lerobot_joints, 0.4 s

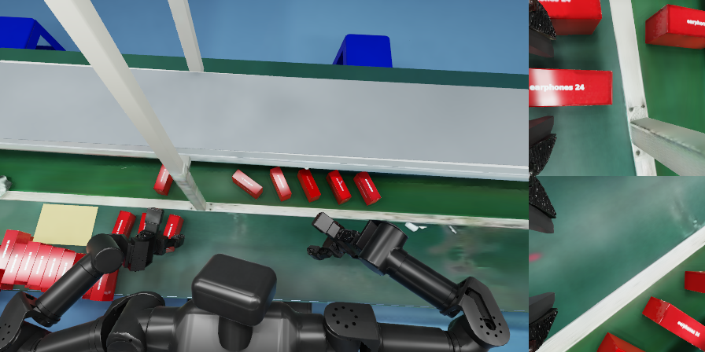R joints -55 -92 64 -146 -75 55 4, 285 -229 110, 22 36 -91, 85 -53 0, 64. L joints 44 68 27 -141 104 51 47, 284 297 61, 41 -7 -91, -17 -98 0, 64. Camera 71 -46 1277, 35 1 -94, 5 -100 1
{"right_j1.pos": -55.1, "right_j2.pos": -92.3, "right_j3.pos": 64.3, "right_j4.pos": -146.2, "right_j5.pos": -75.3, "right_j6.pos": 55.2, "right_j7.pos": 4.3, "right_grip.pos": 78, "left_j1.pos": 44.0, "left_j2.pos": 67.7, "left_j3.pos": 27.1, "left_j4.pos": -141.3, "left_j5.pos": 104.0, "left_j6.pos": 50.6, "left_j7.pos": 47.5, "left_grip.pos": 77}

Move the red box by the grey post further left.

{"right_j1.pos": -55.1, "right_j2.pos": -92.3, "right_j3.pos": 64.3, "right_j4.pos": -146.2, "right_j5.pos": -75.3, "right_j6.pos": 55.2, "right_j7.pos": 4.3, "right_grip.pos": 78, "left_j1.pos": 49.8, "left_j2.pos": 60.8, "left_j3.pos": 47.2, "left_j4.pos": -147.6, "left_j5.pos": 120.3, "left_j6.pos": 61.4, "left_j7.pos": 55.3, "left_grip.pos": 78}
